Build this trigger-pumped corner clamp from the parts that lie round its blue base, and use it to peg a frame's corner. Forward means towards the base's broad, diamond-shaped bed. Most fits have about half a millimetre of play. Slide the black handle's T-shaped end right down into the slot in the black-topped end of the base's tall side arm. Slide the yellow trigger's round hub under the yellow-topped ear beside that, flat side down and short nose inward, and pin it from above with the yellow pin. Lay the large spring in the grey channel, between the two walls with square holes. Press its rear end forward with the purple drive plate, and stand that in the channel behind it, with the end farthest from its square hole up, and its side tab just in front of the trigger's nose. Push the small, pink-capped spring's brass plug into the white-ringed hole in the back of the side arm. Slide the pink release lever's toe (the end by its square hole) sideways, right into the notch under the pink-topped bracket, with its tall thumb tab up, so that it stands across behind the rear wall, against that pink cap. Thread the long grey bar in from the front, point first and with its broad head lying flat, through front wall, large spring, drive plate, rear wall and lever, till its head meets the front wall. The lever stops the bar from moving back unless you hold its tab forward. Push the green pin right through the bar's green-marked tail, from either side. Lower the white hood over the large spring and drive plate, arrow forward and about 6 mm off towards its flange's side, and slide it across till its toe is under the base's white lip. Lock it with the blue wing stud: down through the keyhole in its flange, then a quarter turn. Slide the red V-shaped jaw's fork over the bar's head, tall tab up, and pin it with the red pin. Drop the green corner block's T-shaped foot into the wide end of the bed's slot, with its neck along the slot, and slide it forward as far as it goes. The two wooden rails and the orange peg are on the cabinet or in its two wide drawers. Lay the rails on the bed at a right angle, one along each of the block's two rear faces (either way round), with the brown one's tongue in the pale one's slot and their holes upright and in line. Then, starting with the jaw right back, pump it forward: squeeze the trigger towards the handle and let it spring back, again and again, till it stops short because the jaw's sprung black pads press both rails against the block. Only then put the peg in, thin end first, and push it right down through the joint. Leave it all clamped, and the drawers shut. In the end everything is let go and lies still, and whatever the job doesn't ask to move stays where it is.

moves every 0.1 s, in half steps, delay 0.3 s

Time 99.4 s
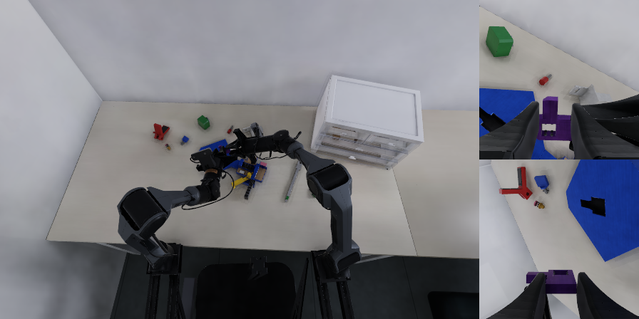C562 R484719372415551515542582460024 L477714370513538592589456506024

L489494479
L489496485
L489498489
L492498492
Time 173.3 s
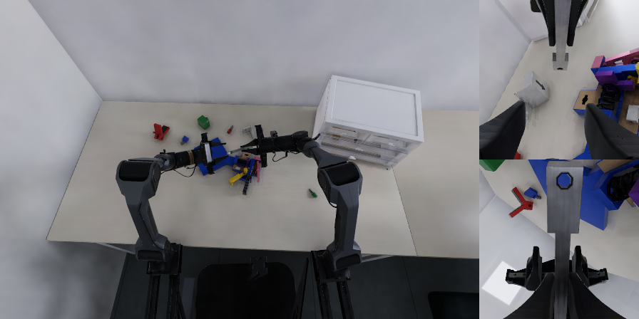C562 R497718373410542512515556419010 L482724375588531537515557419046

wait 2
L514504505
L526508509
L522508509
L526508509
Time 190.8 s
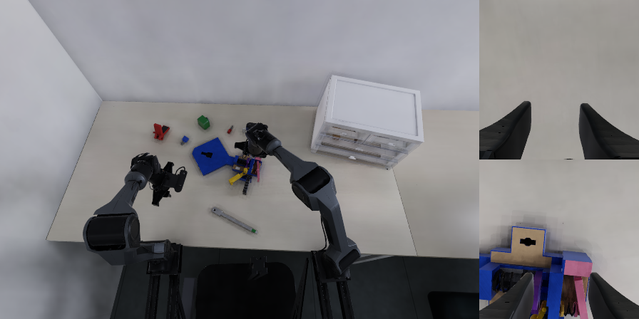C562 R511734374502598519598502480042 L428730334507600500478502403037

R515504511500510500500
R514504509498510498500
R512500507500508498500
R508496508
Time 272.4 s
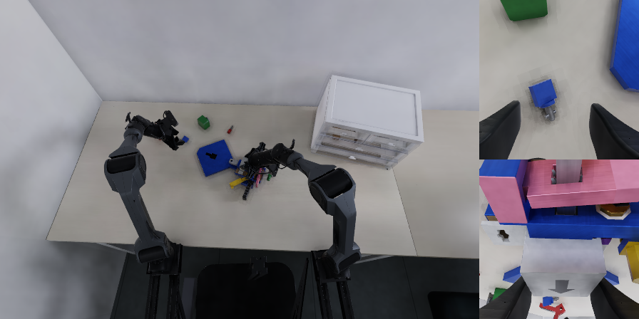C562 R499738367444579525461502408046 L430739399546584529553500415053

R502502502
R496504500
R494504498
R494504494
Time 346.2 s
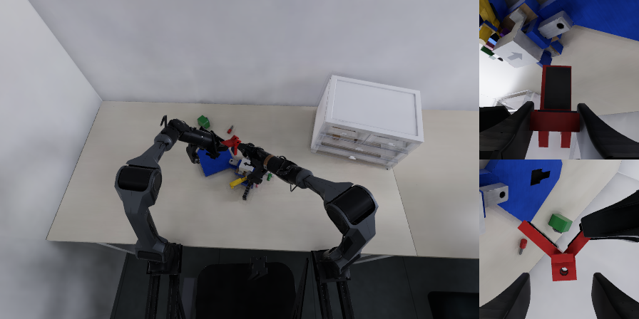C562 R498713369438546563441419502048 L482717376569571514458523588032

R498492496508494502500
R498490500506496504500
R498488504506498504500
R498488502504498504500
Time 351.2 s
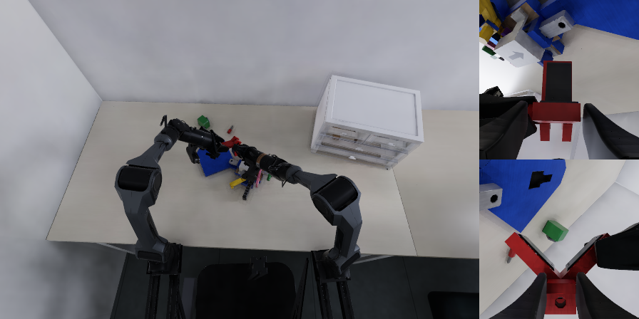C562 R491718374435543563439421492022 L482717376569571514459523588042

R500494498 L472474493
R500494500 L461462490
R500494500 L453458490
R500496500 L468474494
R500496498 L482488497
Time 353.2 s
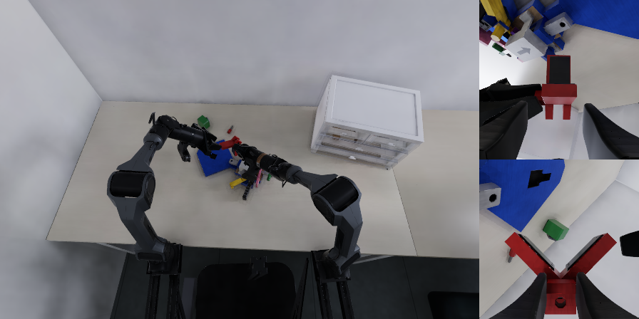C562 R492718374436544563440421493022 L475710374569571514459523588042

R502502542465534514490 L474508469531532522500
R500518536463532514490 L475506471531532524500
R498530532461532512490 L475506471531534524500
R495534526461532512490 L475508471531534524500
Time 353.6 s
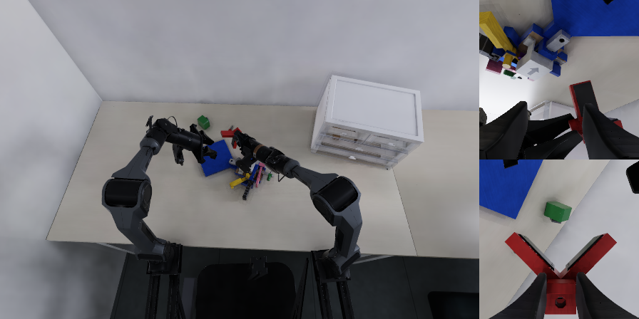C562 R492712383445547568450415518022 L471709368563576514475503597042

R493534524461532512490 L475508471529536525500
R493532518461530514490 L473508471529536525500
R493530514461530514490 L475508471527536525500
R490530508461530514490 L475508471527536525500
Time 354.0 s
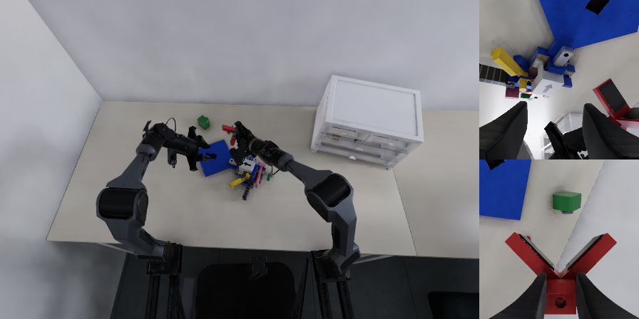C562 R492715388453556568463418543022 L467709362556581515494486599042

R486530505459530514490 L475508473527538525500
R484530501459528512490 L475508473527538525500
R484530497459528514490 L475508473527540525500
R484530491459528514490 L475508473525540525500
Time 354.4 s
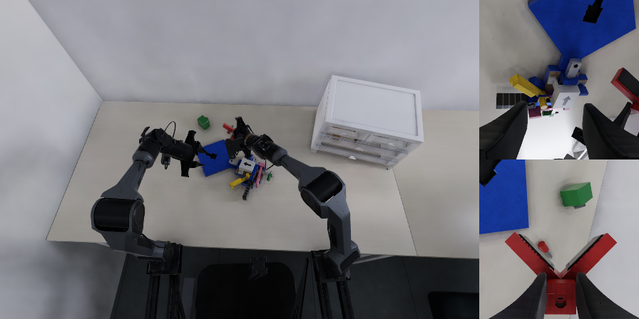C562 R490718390458564564479424562022 L462710357550585517513474596042

R481528487459528512490 L475508475525540525500
R479528481459526512490 L475510475525540525500
R479526477457524512490 L475510475525540527500
R477526473457524512490 L475508475523540527500
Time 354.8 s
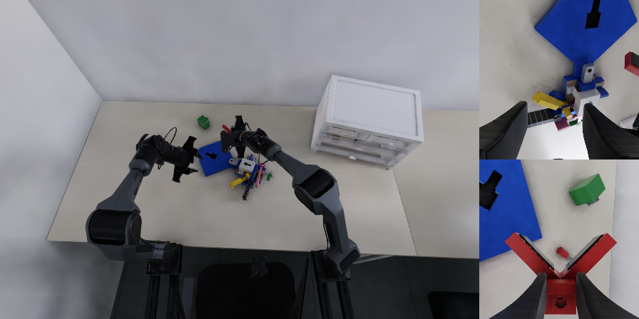C562 R487721390462574555499440580022 L457710352542589519538464585042

R476526469454524510490 L473508477523540527500
R474532465454524508490 L473508477523542527500
R474538461454522506490 L473508479521542527500
R476550457452520504490 L475508479521542527500
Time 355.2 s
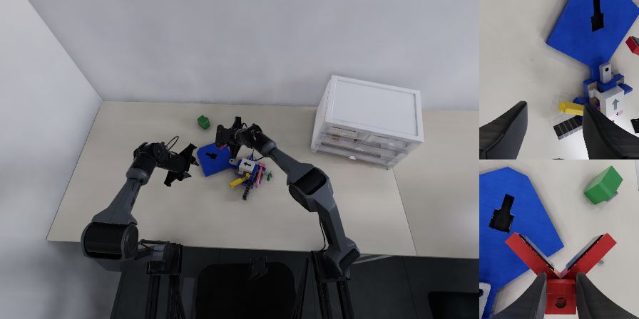C562 R483723387463582544517459590022 L452711347534591522559461570042

R476558457452518502490 L475508479521542527500
R480570461458516500490 L475508479519542527500
R484576465464512498490 L473508481519542527500
R493556474476506497490 L484506491515530519500
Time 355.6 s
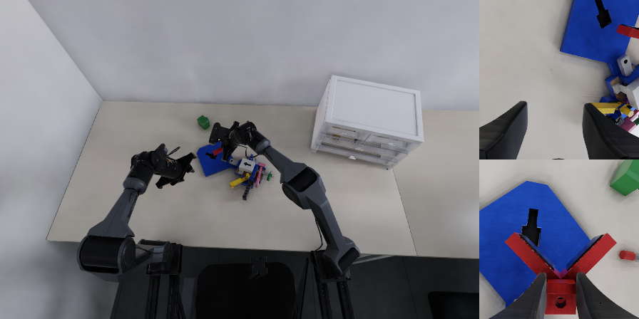C562 R479727383463587531530479593022 L448712343528593525576463554042

R499532482486502497490 L484506491515530519500
R501512490494498498490 L479506487515532523500
R502504494 L475506483515540527500
R502504494 L475508483516542529500
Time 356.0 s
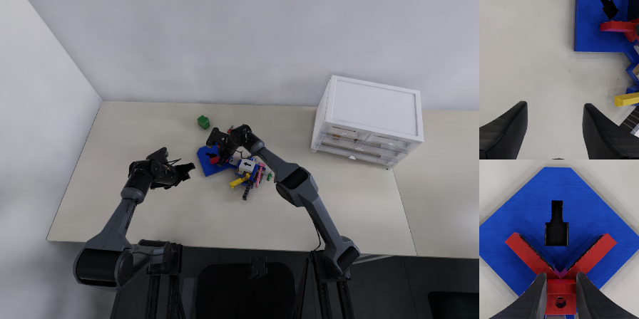C562 R476738377464592517539498592022 L443713338521594528590470533042

R502504494 L484506491513530519500
R502504494 L486506493511528519500
R502504496 L486506495511526517500
R502504498 L486506495511526517500
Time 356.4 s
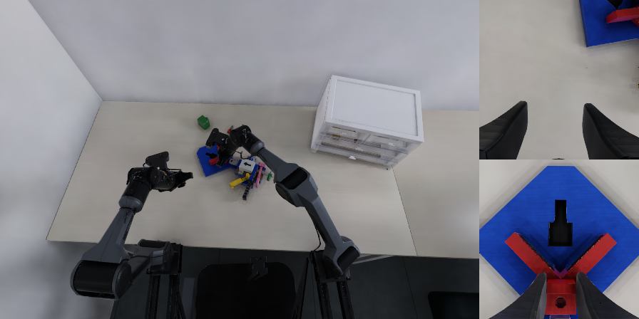C562 R475738377464592516539499592022 L440713335515594531597479516042

L490504499509520514500
L492504498507520514500
L490504499509520514500
L490504497509524516500
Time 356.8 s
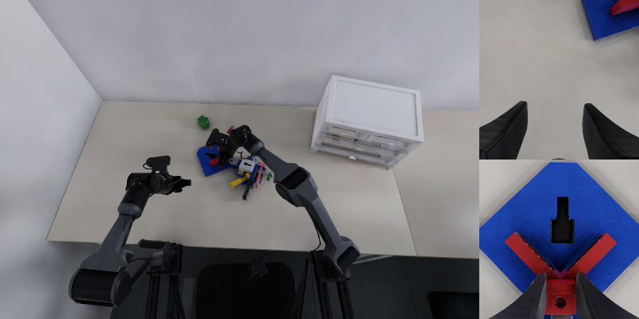C562 R476739376464592515539500592022 L437714333511594534599488501042

L490504497509524516500
L494504500507516512500
L498502502504510506500
L500502504504506504500
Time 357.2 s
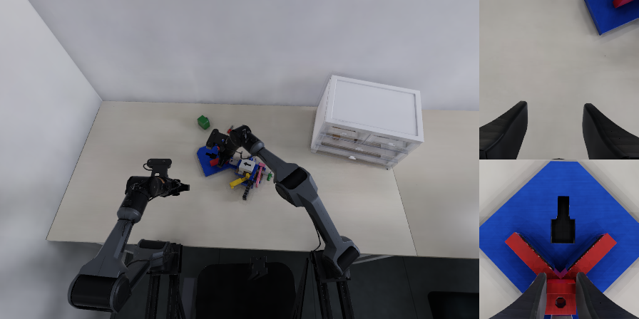C562 R476739376465592515538500592022 L435714331508593535599495491042

L502502506504504502500
L502502506
L502502506
L502502504
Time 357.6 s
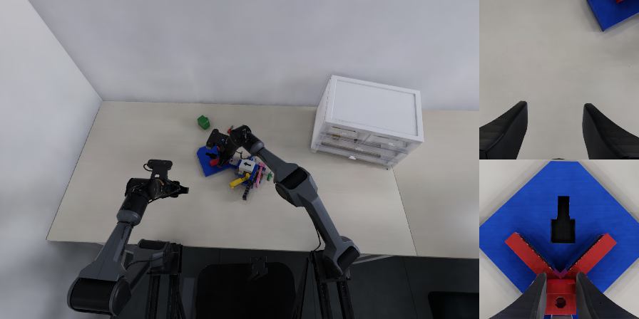C562 R476739376465592515538500592022 L434714331506593536599499487042

hold
hold
hold
hold
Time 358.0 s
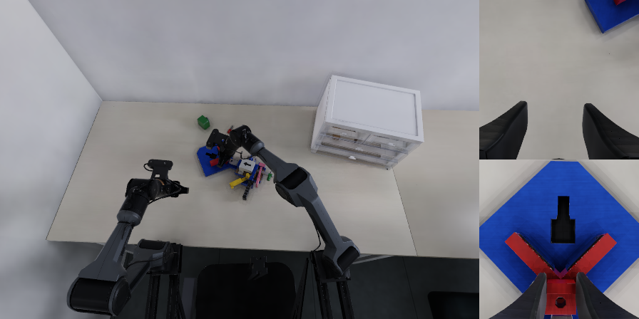C562 R476739376465592515538500592022 L434715331506593537599499486042

R506500502
R510502503500502500490
R514504501
R518504501
R522504499
R524504499
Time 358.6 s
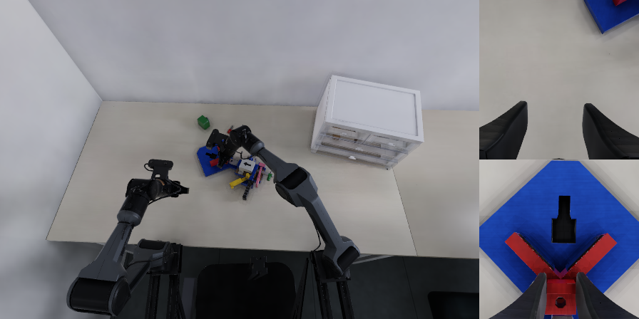C562 R476739376464592514538500593022 L434715331506592538599499486042

R524504499
R524504497
R522504499
R522502499
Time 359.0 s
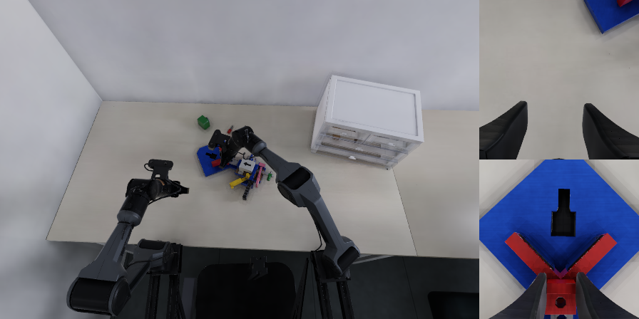C562 R478739375464592514538500593022 L434715331506592538599499486042

R522504497
R520504497
R516502499
R512502501
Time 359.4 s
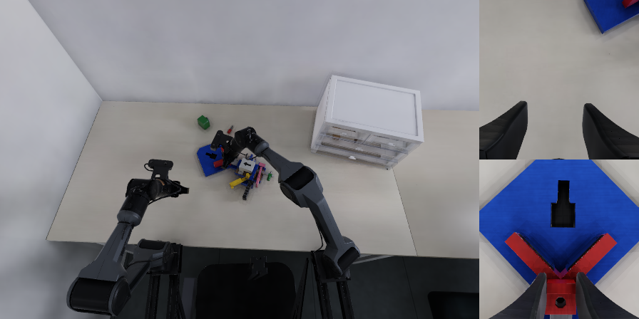C562 R480739374464592514538500593022 L434715331506592538599499486042

R510502501
R510502501
R510502501
R508502502
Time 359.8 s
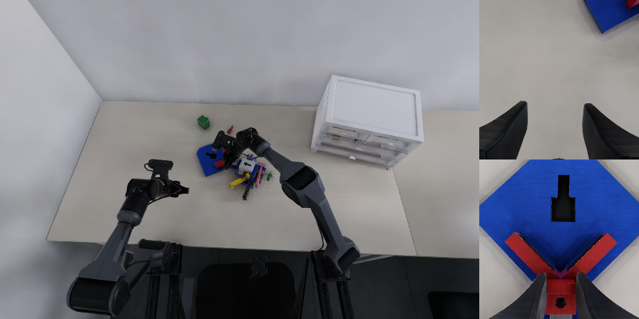C562 R481739374464592514538500593022 L434715331506592538599499486042

R504502502
hold
hold
hold
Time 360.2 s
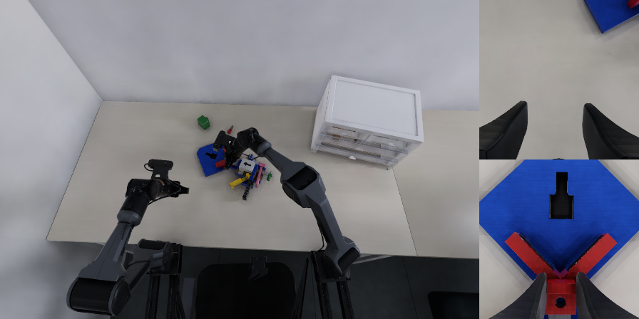C562 R482739374464592515538500592022 L434715331506592538599499486042

R500502500500500500514
R500502498
R500502498500500500505
hold
R496496500
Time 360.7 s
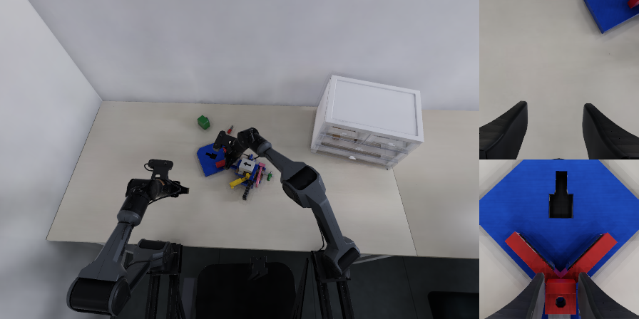C562 R483740374464592515539500592029 L434715331506592538599499486042

R496498500
R496496500
R496498500
R496498500
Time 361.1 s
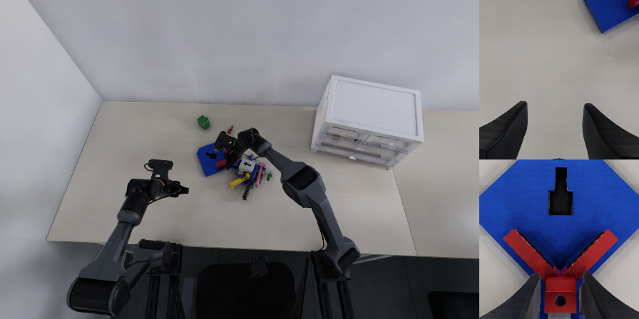C562 R483740374465592515539500592031 L434715331506592538599499486042

R496498500
R496498500
R496498500
hold
R506484498 L511494527502504500500
R514470495 L521488557504508498500
R520460491 L528480579508508498500
R539456488498506498500 L531478589510510497500
R560460489494512496500 L537482588510508495500
R572462490494516494500 L538484586510508495500
R581464488494520494500 L540488584510508494500
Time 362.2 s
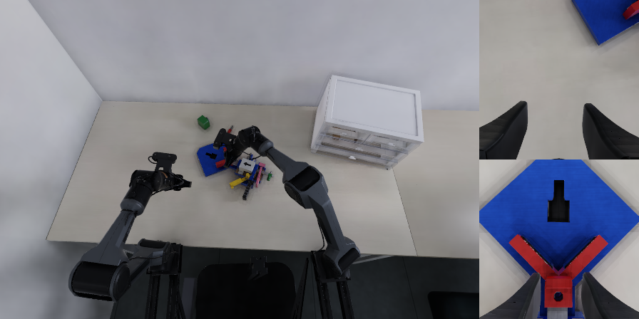C562 R483734374463591517539499592031 L436714339507592538598500481042

R587466486494522494500 L540492584510508494500
R591468483494524494500 L540494582510506494500
R570480488494518494500 L531492561508504496500
R569482484496518496500 L533494560508504496500
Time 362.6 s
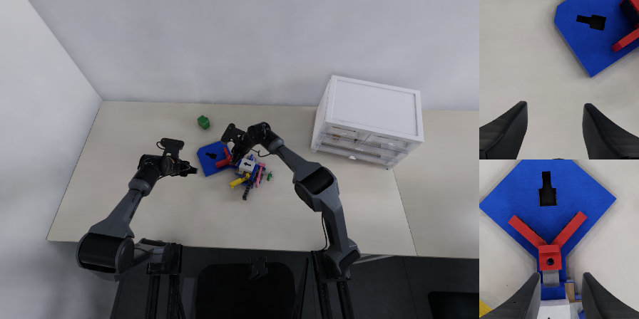C562 R492726373464591519547500589031 L442714352510591541597500476042

R575482476496520496500 L535498566510506495500
R587478472494522494500 L542502576510506494500
R567482483498518496500 L533500558508504494500
R567484481498518496500 L535502558508504494500
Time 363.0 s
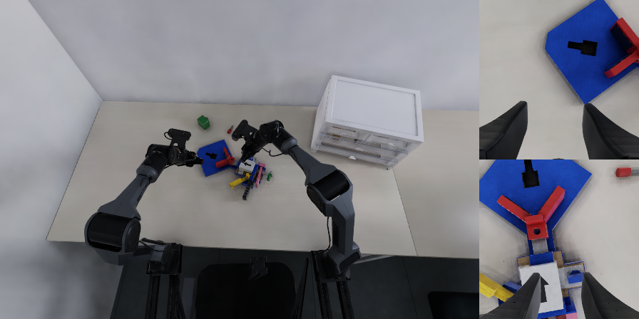C562 R503720371467592522556500583031 L447714362512590543596500473042

R575488470496520496500 L539506564510504495500
R584486466496524496500 L544508574510506495500
R565490477498520496500 L535504556508504496500
R565492473498520498500 L535506554508504496500
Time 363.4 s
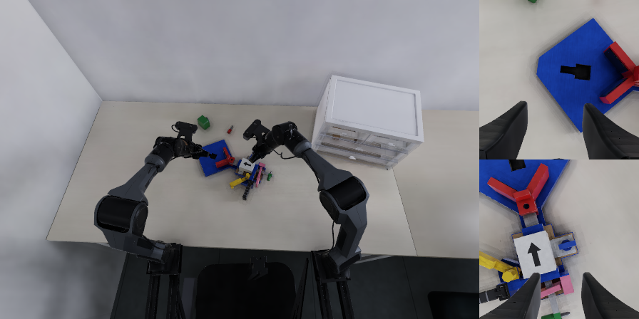C562 R512715368469592524563501578031 L451716371515588544595499470042

R570494464498522498500 L539512558508504496500
R582492456498524496500 L545518568510504494500
R562496469498518496500 L537510552508504494500
R562500465498520496500 L537512550510504495500
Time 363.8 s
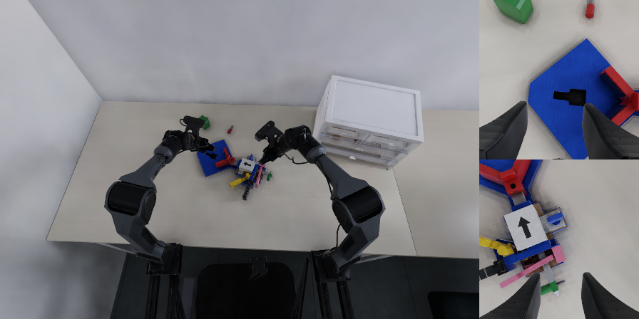C562 R524711363473592527572501569031 L457720381517587546594500466042

R568504457498522498500 L541516556510504495500
R577504446498526498500 L547522564510504495500
R560504461498520498500 L536516548508502496500
R556508459498520498500 L538518546508504496500
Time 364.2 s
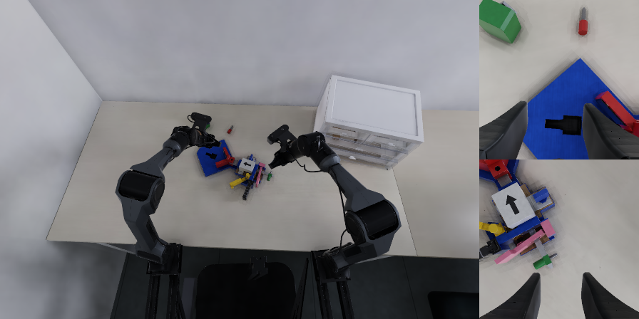C562 R534709357476593530580501561031 L463725389519586548593499463042

R562512451498522496500 L541522550510504494500
R571514440498524496500 L547528558510504494500
R556512453498518496500 L538520544508502496500
R552518451498520498500 L538522542508502496495
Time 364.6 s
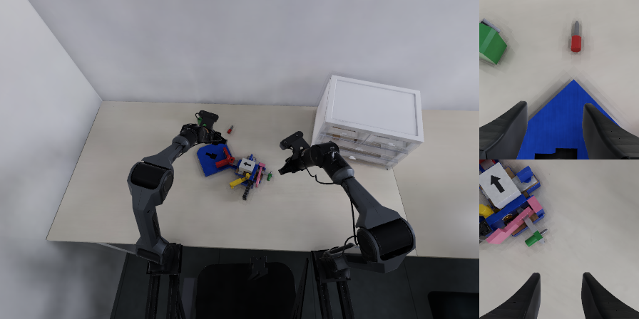C562 R543708349480592532586501551031 L469731396521584550592500461042

R555522445498522498500 L542526544510502495495
R559526439498524498500 L544532548512504495500
R548522452498520498500 L536524538510502495500
R540522458498518498500 L521506525506500496500
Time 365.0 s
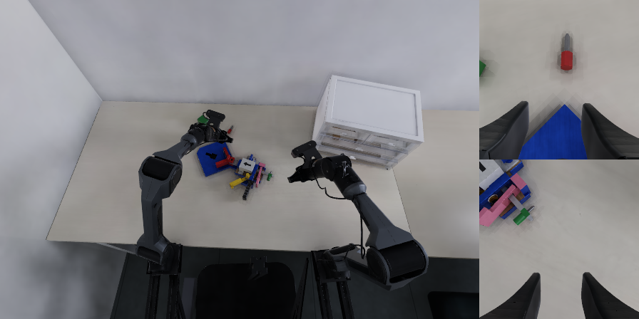C562 R550708342483592534591501542031 L474737402523583551591500458040

R536522462498516498500 L511490517506500496500
R534524462498514498500 L507482514506498496500
R528522467498512498500 L505484512504498496500
R525520473498510498500 L505484512504498496500
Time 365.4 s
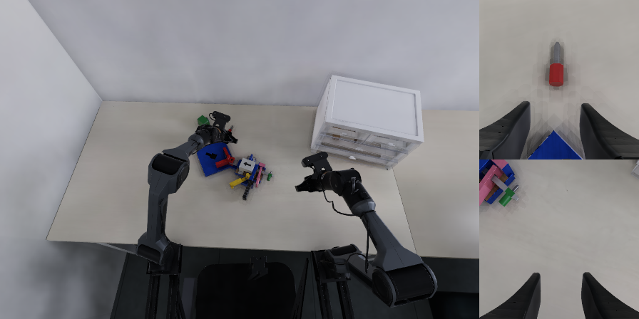C562 R557710334487592536595501532031 L479744407525582552590501456038

R521518479498508496500 L505484510
R519516481496508496500 L502488506
R519516481496508496500 L500492504
R519516481498508498500 L500494504
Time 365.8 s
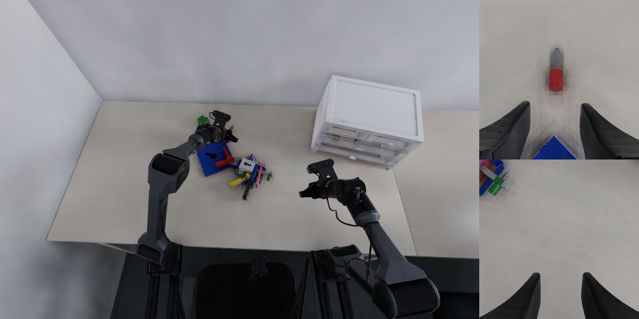C562 R561713328489592537597501525031 L480743408525581553590501456038

R519518479496508498500 L500494504
R515516483496506498500 L500496502
R511512489
R510510492
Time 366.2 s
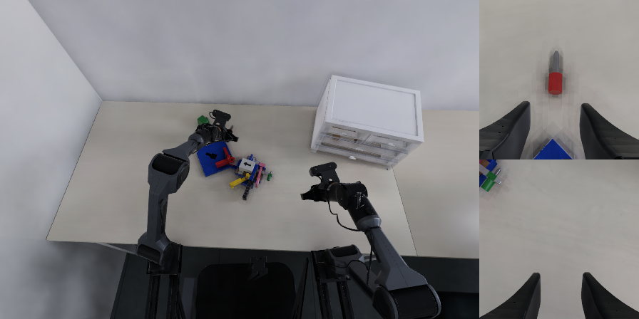C562 R563713326491592538598501522031 L480743408526580554590500457038

R508510492
R506510492
R506512492
R506510494
